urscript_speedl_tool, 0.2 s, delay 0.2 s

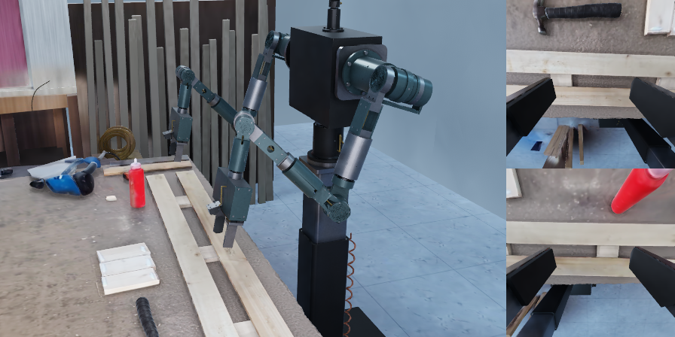R -277 655 1940, -19 98 -6, -32 0 95, 80. L -75 651 1297, -19 98 -7, -33 0 95, 80. Base. Head 0 55. Camera 878, 0 34 94, 100 0 0

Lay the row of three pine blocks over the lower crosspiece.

speedl(in_tool([0.000, 0.000, 0.000, 0.00, 0.00, 0.00]), a=5) # right
rq_move(0) # right
speedl(in_tool([0.000, 0.000, 0.000, 0.00, 0.00, 0.00]), a=5) # left
rq_move(0) # left
set_base([0.049, 0.009, 0.00])
set_head([0.00, 0.00])
